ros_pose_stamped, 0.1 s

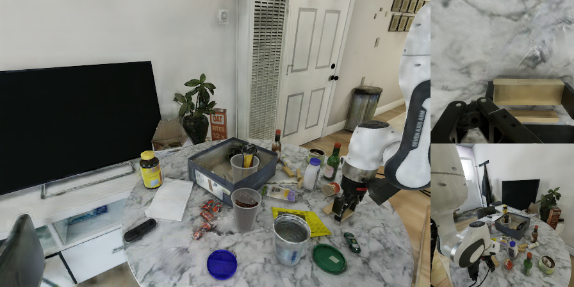R 344 -95 12, 0 0 -100, 25 97 0, 74. Camera 263 606 579, 65 -62 -44, -70 -71 -3
pose: {position: {x: 0.3441, y: -0.0954, z: 0.0117}, orientation: {x: -0.124, y: -0.992, z: 0.001, w: 0.002}}
gripper: {position: 0.0741}

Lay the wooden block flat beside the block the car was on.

pose: {position: {x: 0.3453, y: -0.0955, z: 0.0085}, orientation: {x: -0.123, y: -0.992, z: 0.000, w: 0.000}}
gripper: {position: 0.0337}
